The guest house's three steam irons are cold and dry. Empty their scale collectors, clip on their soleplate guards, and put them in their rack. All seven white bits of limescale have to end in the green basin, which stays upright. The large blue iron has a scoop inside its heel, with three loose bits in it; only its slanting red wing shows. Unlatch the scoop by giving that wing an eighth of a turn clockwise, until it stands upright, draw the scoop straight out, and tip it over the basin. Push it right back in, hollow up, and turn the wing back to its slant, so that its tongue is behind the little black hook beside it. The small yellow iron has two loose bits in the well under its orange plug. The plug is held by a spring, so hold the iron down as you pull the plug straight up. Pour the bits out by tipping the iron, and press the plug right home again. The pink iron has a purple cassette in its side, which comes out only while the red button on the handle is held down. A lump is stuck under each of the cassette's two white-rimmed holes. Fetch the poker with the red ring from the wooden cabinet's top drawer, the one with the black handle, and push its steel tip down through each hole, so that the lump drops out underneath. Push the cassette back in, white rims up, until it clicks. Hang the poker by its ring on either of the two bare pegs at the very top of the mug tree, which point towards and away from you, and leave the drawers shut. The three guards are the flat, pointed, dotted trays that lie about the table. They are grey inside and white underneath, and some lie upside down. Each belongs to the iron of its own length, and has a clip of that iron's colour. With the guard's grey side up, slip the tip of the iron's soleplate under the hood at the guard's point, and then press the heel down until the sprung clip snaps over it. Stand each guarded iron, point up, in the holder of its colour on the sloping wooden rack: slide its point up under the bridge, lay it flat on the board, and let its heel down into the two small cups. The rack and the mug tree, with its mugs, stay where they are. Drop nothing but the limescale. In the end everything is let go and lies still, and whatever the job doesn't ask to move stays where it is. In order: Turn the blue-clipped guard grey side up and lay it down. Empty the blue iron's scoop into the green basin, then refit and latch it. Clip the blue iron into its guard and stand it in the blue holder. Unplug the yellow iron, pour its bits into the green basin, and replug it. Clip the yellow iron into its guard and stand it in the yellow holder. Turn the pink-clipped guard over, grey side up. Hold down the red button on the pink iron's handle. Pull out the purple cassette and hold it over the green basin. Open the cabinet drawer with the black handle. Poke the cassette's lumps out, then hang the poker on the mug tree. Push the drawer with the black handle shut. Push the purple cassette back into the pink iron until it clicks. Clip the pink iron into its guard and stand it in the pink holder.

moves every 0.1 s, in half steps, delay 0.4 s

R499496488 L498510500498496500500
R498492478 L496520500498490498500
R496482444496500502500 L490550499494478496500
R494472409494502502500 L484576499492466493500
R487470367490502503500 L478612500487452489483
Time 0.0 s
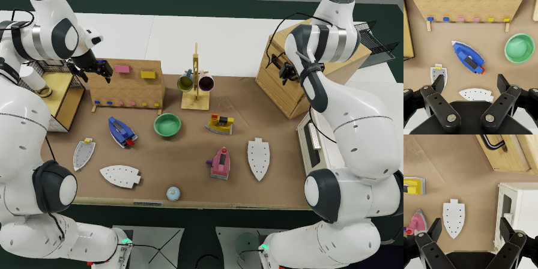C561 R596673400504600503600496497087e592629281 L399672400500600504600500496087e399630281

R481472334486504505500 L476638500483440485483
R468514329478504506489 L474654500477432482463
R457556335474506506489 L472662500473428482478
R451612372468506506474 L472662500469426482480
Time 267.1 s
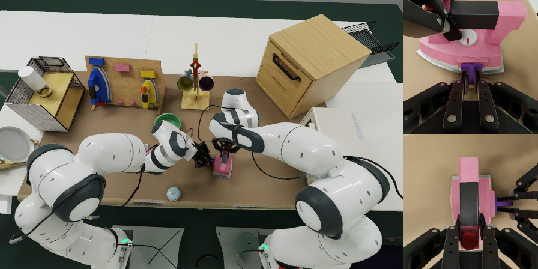C561 R531745352496594466402504520033e584629279 L516757349566574488482499402023e418635288

R498490506 L489478491
R497480510 L476448494500504500500
R499468514 L464420496
R501444520 L460384495
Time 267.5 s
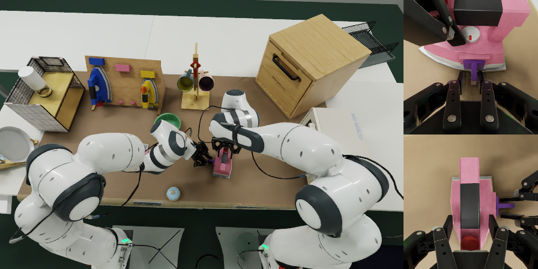C561 R531746351496594465402504520058e584630280 L515757350566574488483499401028e417634288

R502424522 L458360493
R504394524 L475374488491488517500
R506372524 L489398487484476529500
R514356523502502498500 L513436489475462544500
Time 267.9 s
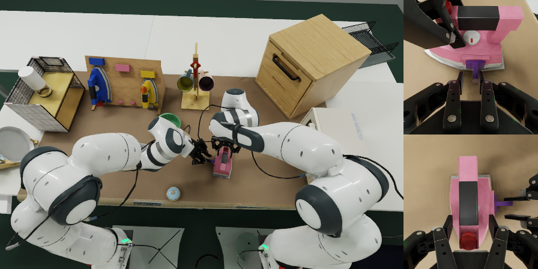C561 R531745353496594466402503520058e584629280 L513751352567573487481500402028e416633284

R521350519 L530462494471454548500
R519390511 L536480498475462538500
R560414506504516500500 L546486503473456538500
R602434503506526500500 L551492510469448544500
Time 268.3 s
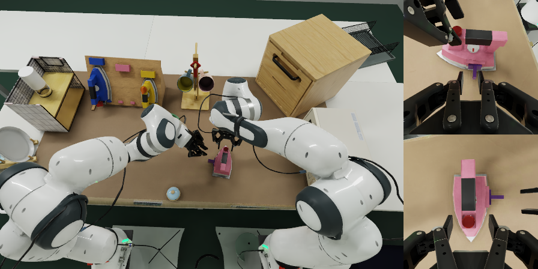C561 R531732357496594466402503520058e584629278 L508734353561578489488495401028e412629273

R640438502504536502500 L559492514467438550516
R659436497504540502500 L569490519466432552516
R657436491504538504500 L575490521466426552521
R647438488502536506500 L576492525466424552508
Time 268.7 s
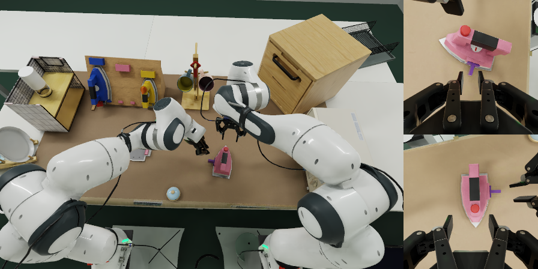C561 R536716360497595468403505523058e584628274 L510731353544589491513484402028e413629272

R629444487502532506500 L578494527469420550505
R615450488499530508500 L578496531471420550500
R597458489497524508500 L580496532471418550500
R583460492495520508500 L582496532473416550500
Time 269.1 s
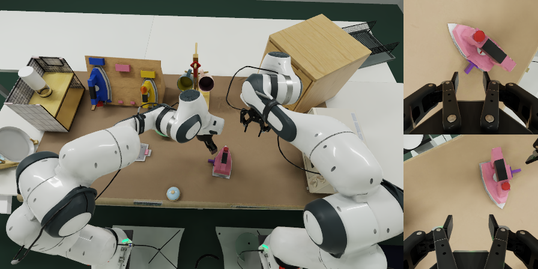C561 R557708363493595471409505541058e586626267 L514729353524596489545479413044e416632280

R563464494497516508500 L578504529475422544500
R550466497497512508500 L574512525477430539500
R532472498497508508500 L559530514486452525500
R520476499497506508500 L546542505493472516500
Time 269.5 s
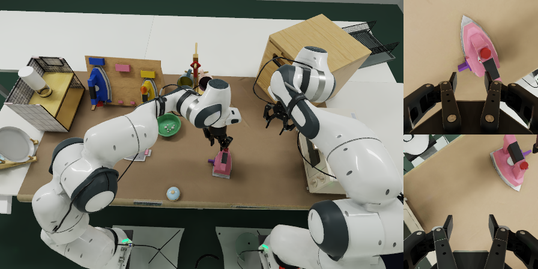C561 R578702363487595473418505557058e588625263 L521728355505598480580484442049e426640295

R506482500498502506500 L532538498497488508500
R500486502500500506500 L522524494500494504500
R496490502500500506500 L518508495e521510491
R496490502500500506500 L518500497e519506489
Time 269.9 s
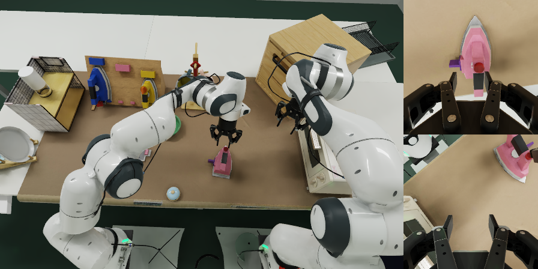C561 R589698362483595472423505564058e590625263 L529730358494594467597498478049e438655306

R496490502500500506500 L520496493
R496490502500500506500 L523492490
R496492502 L523490490
R496494502 L519492491
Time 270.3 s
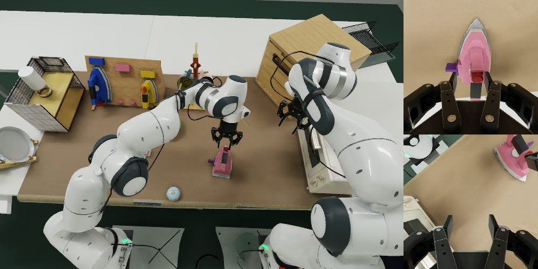C561 R590697362483595472424505564058e590625263 L529734358493594465598501481049e441659308

R496498502 L512496495
L506498498
hold
hold
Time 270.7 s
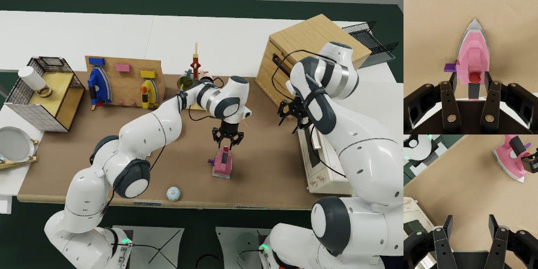C561 R590696362481594472424504565058e590625263 L530735358492594466598501481049e442659307

hold
hold
hold
L500512496
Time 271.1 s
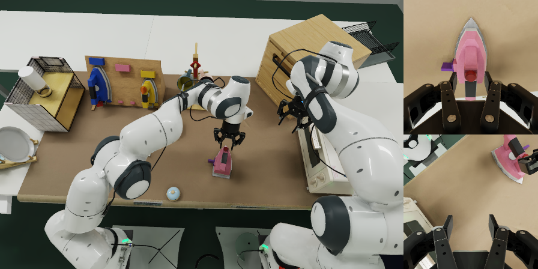C561 R589696362480594472424503564058e590625263 L532734357493594467598501482049e443659307

L499520492
L497538486
L497550482
L495552480
L493540481
L491530483
L491524485
L491522485
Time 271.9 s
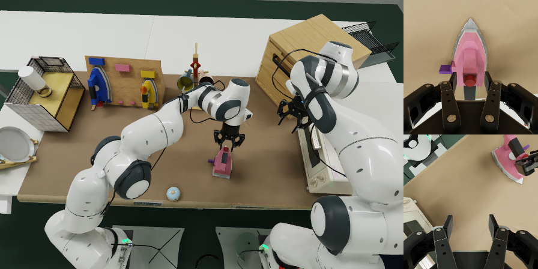C561 R589696362480594472423503564058e590625263 L532737357493594466598500482049e443659307

L489520485
L489520485
L489514487
L489512487
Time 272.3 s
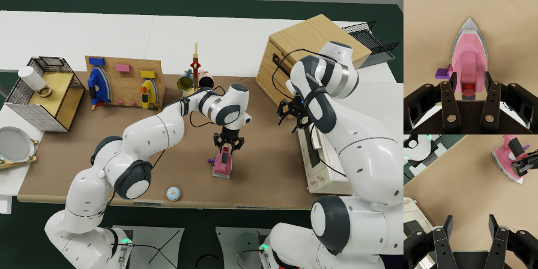C561 R589696362480594472423503564058e590625263 L532743355493594466598501482049e443659307

L489510487
L489508487
L489504487
L489500489
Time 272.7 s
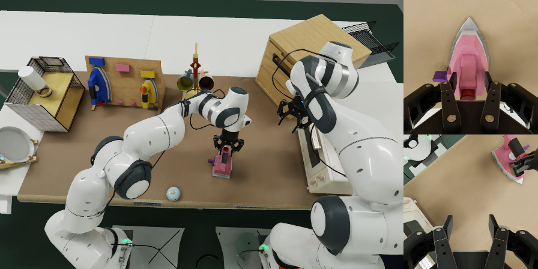C561 R589696362480594472423503564058e590625263 L533746354493594466598501482049e443659307

L489498491
L489498491
L489498491
L490498493
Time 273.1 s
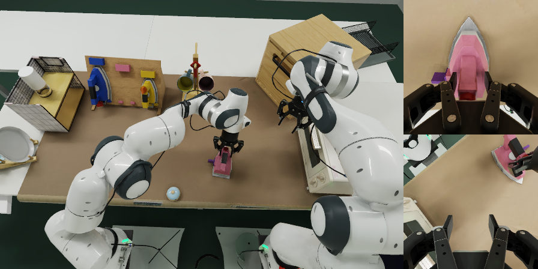C561 R589696362480594472423503564058e590625263 L533747354493594466598501482049e443659307

L492498495
hold
hold
L504502500
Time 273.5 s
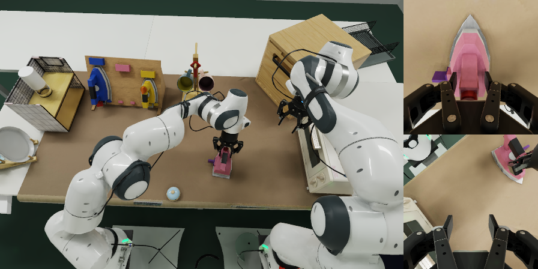C561 R589696362480594472423503564058e590625263 L532747353493594467598501482049e442658306

L504502500
L504502502
L504502502
L504502502
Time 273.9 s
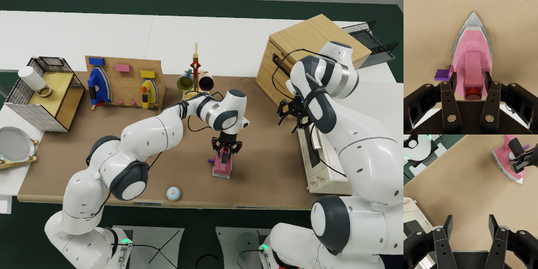C561 R589696362480594472423503564058e590625263 L530747352493594467598501482049e441656305

L504502502
L504502502
L504502502
L504502502
L504502502
L504502502
L504502502
L504502502
L504500502
L504500502
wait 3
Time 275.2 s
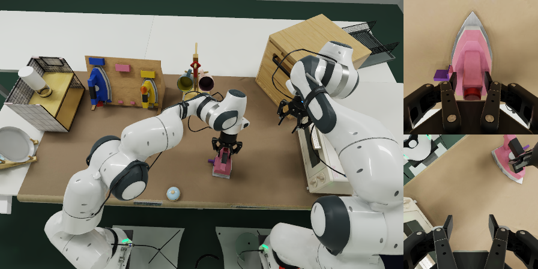C561 R589696362481594472423503564058e590625263 L531747352493594466598501482049e441656305

hold
hold
hold
L498498500500502502460
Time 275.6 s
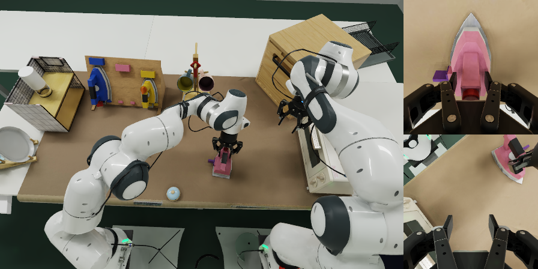C561 R589696362481594472423503564058e590625263 L531747353494594466598500482049e441657306

L496498500500502502460
L496498500500502502460
L496500498500502502467
L496500500500500502475
L496500500500500502475
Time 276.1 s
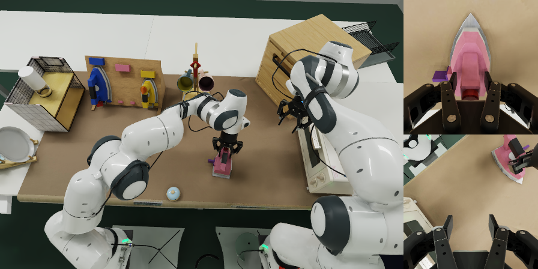C561 R589696362481594472423503564058e590625263 L532747353494594466598500482040e441657306

L496500500500500502475
hold
hold
hold
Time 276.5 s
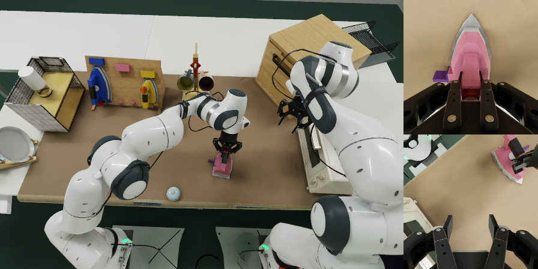C561 R589696362481594472423503564058e590625263 L531747353494594466598500482025e441657306

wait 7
L498488500
L498476500
L488448501502496500490
L480422503502490498490
L431412507502470496490
L385412508502450494490
L341422505499434490490
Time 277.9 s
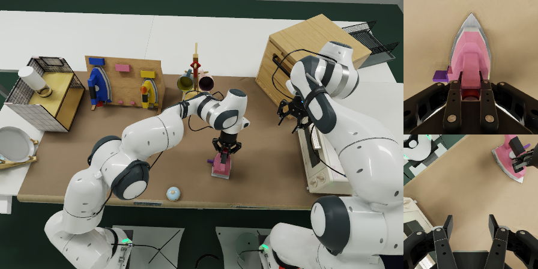C561 R589696362481594472424503564058e590625263 L530746352492593465598501481025e441657306

L315436503499424490490
L304450495501420488490
L304460489503418490490
L309468483503418490490
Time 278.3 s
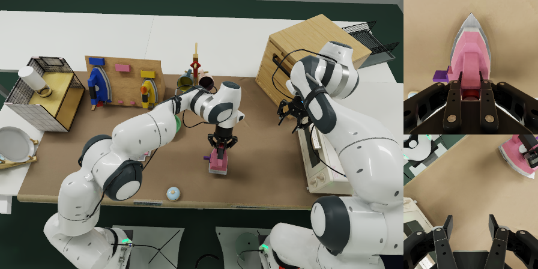C561 R589696362481594472424503564058e590625263 L523738355496594465600502493025e435651303

L313474481503418490490
L319478484501416488490
L320482488501416488490
L324486492501414488490
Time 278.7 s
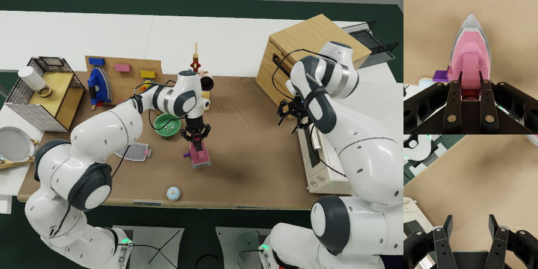C561 R589696362481594472424503564058e590625263 L499731360510593463597500525025e420638294

L326490496501414488490
L330494498501416488490
L332498501499416488490
L335504503499416490490
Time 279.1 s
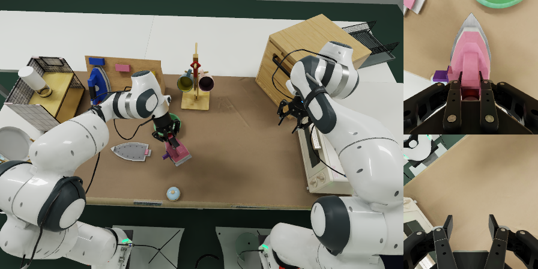C561 R589696362481594472424503564058e590625263 L467728362527591468578499563025e407629277

L339508505497416490490
L369520505499430490490
L399530505501442492490
L446540504502462494490
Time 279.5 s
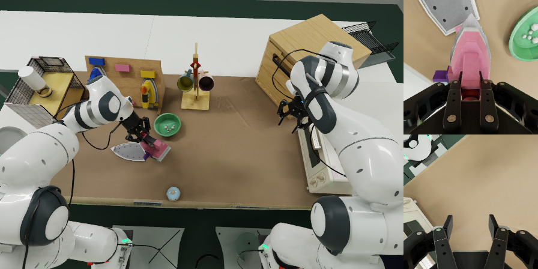C561 R589696362481594472424503564058e590625263 L438728363540589478548500588025e400627266

L478546502504474496490
L496538504504484496490
L502530506506488496490
L501516508506490496490
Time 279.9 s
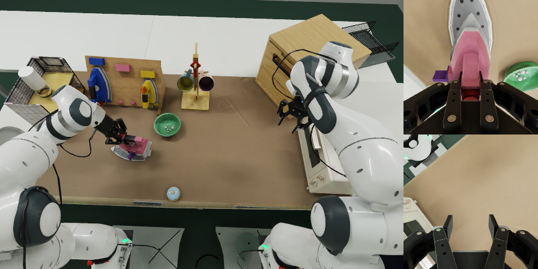C561 R589696362481594472424503564058e590625263 L416733364547587488520503598025e397627262

L501506510508490497490
L501500510508492497490
L501498508508492497490
L503498508508492497490
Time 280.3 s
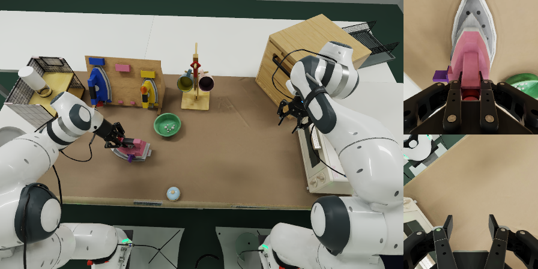C561 R589696362481594472424503564058e590625263 L414738364548587489515504599025e397627264

L503498508508492497490
L502498504508494497490
L500498498506496498490
L500494496
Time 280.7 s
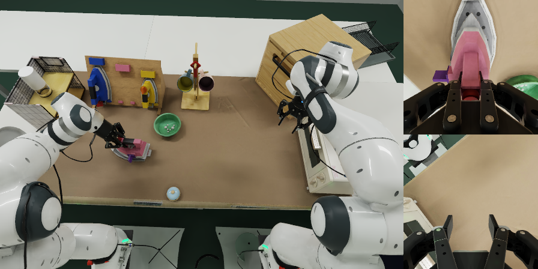C561 R589696362481594472423503564058e590625263 L414739364548587489514504599025e397627264

L498492494
L500492496
L500496498
hold
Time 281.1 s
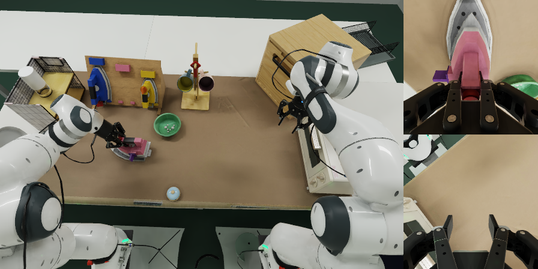C561 R589696362481594472423503564058e590625263 L414740365549587494511501599025e397627264

hold
hold
hold
hold
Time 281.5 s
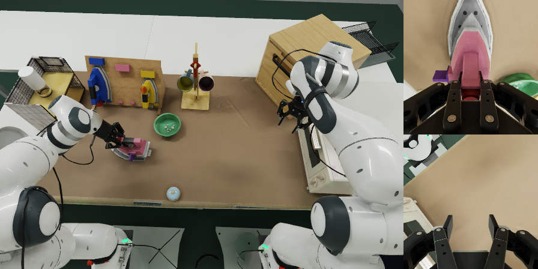C561 R589696362481594472423503564058e590625263 L414739365549587495511500599025e397627262

hold
hold
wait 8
L500498504
L500498504
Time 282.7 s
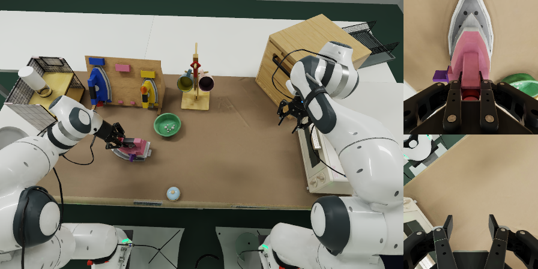C561 R589696362481594472423503564058e590625263 L414739364549587495511500599025e397627262

L498504504
L498510504498500498490
L496518504498500496490
L494522504
L492522503498502494490
L492518503
L492512501
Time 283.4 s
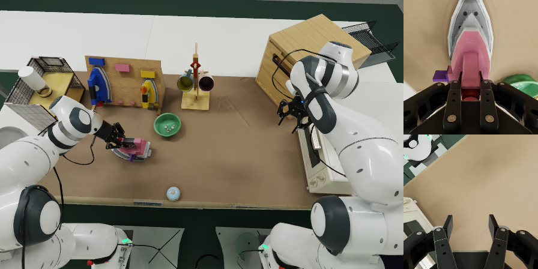C561 R589696362481594472423503564058e590625263 L414740365550587495510500599025e397627263

L494504502
L488504499
L484504499
L476504498
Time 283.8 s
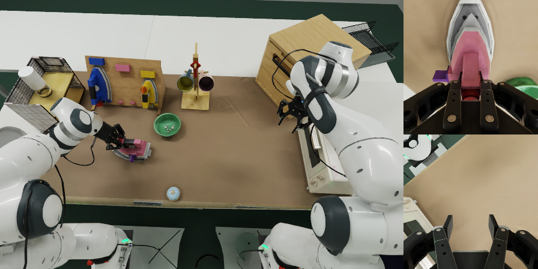C561 R589696362481594472423503564058e590625263 L414743365551586494510501599025e396627266

L472504498
L468504498
L468502496
L470502494
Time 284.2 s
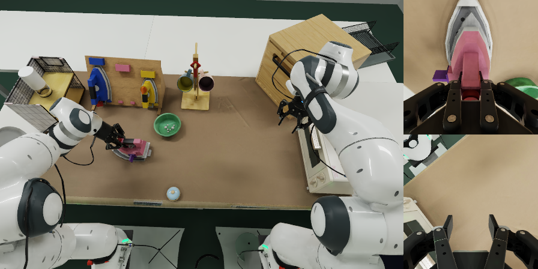C561 R589696362481594472423503564058e590625263 L413743366552585495510500599025e396627266

L474502492
L483502491
L487502489
L493506487496504506490
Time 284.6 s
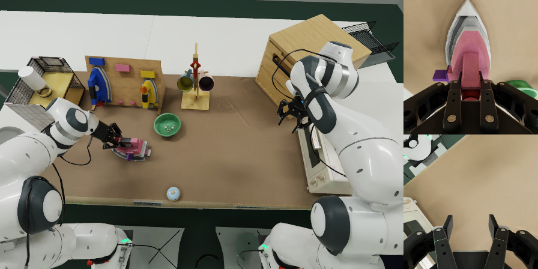C561 R589696362481594472423503564058e590625263 L409743367552585496509499600025e396627267

L497508488497504510490
L501512486497504516490
L507516488498502522490
L509518489500500526490
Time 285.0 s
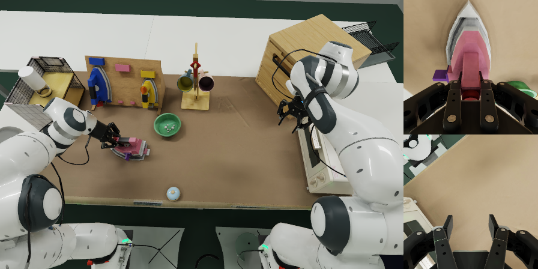C561 R589696362481594472423503564058e590625263 L407743367552585496509499600025e396627268

L511520487502500528490
L509520485500498522490
L507524480501498518490
L503526480501498514490
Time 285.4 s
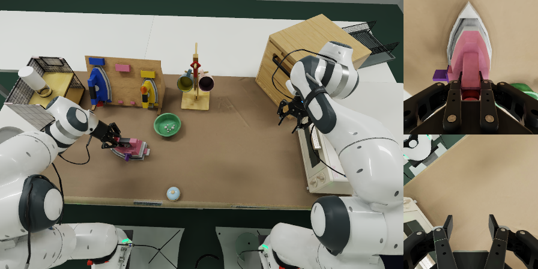C561 R589696362481594472423503564058e590625263 L408744367548588495511500599025e396627268

L503530478499498512490
L503536478499498512490
L503536478499498512490
L503536478499498510490
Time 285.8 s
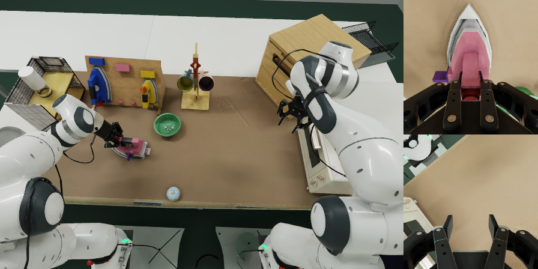C561 R589696362481594472423503564058e590625263 L409745368541591495512500599025e397627267

L503536478499498510490
L503536478497498510490
L503536478497498510490
L503536478497498510490
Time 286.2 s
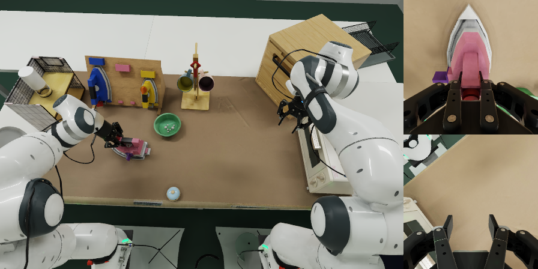C561 R589696362481594472423503564058e590625263 L409745368541591496512499599025e397627266

L503536478497498510490
L503536478497498510490
L504540476497498512490
L504544474499498514490
L504548470499498516490
L502552468499498516490
L502556464499498516490
L505562462497498518490
L505564460497498518490
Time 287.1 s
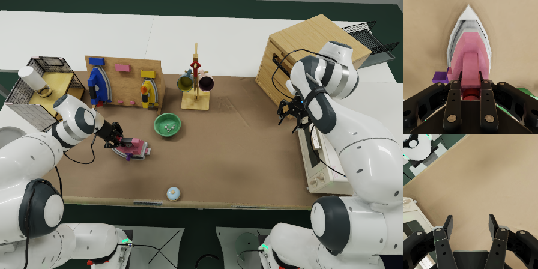C561 R589696362481594472423503564058e590625263 L409745368540592496512499599025e397627266

L505566458495498516490
L505566458495498514490
L505566458493498512490
L505566460493498512490
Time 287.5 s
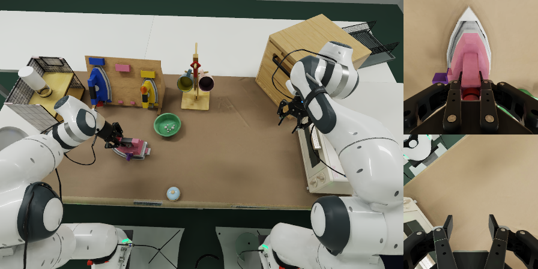C561 R589696362481594472423503564058e590625263 L409745368538593498511497599025e397627265

L507566460491498511490
L507566460491500511490
L507566460491500511490
L507566460491500511490
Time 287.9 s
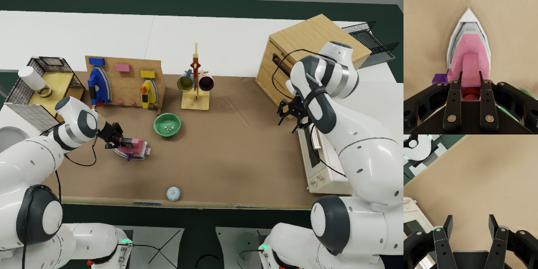C561 R589696362481594472424503564058e590625263 L409745368536593500511496599025e398627263

L507566460491500511490
L504558464491500509490
L504550468491500507490
L504540474490500503490
L503530480490500501490
L501518486490500499490
L501508490490502497490
L498502494490502495490
L496494498490502495490
L492494499492502495490
L488494501
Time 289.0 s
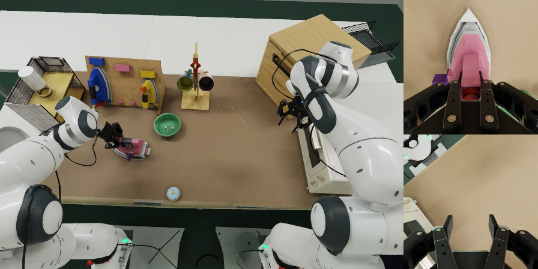C561 R589696362481594472424503564058e590625263 L409745368535594500511496599025e398627263

L486496499
L486498499
L488498497
L492498495
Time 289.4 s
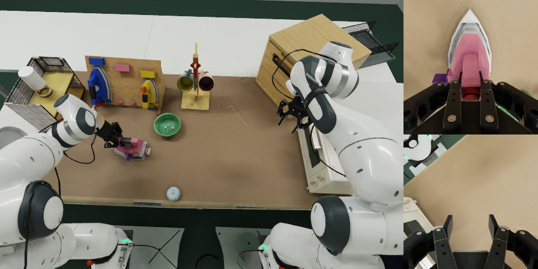C561 R589696362481594472424503564058e590625263 L408745368537593496511499599025e397627265

L494498496
L496498494
L496498494
L496498494
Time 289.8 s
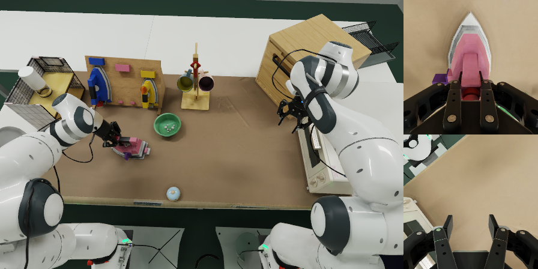C561 R589696362481594472424503564058e590625263 L406744369538593496511500599025e397627266

L496498496
L496498496
hold
hold
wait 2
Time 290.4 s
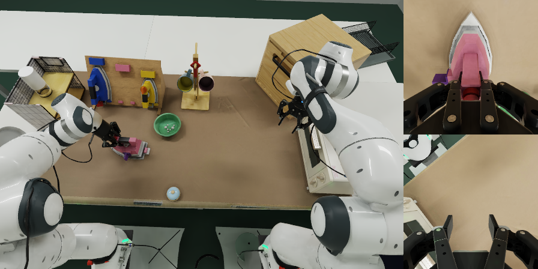C561 R589696362481594472424503564058e590625263 L406744368538592495512500599025e397627266

hold
hold
hold
L502502500502498502490
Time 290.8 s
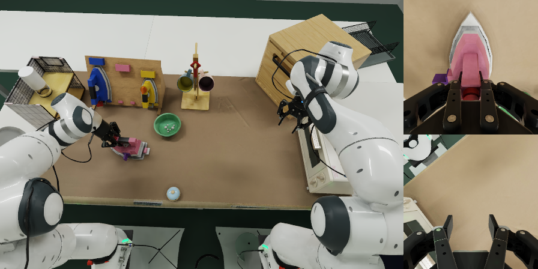C561 R589696362481594472424503564058e590625263 L406744368538592495512501599025e397627267

L504504500502498506490
L504508500501498508490
L506512500501498510490
L508516501503496508490
L506520498503496508490
L506524494503496508490
L505528490503496508490
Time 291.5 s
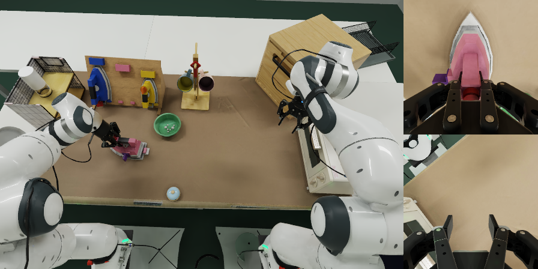C561 R589696362481594472424503564058e590625263 L405745368536593494513501599025e397627267

L505526490503496508490
L503530488503496508490
L503534484503496508490
L501534484504496506490
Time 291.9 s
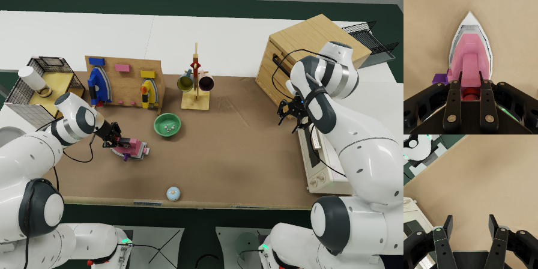C561 R589696362481594472424503564058e590625263 L406745368534594494513502599025e397627267

L501536482504498506490
L501540480503498508490
L501538480501498508490
L499538482502498506490
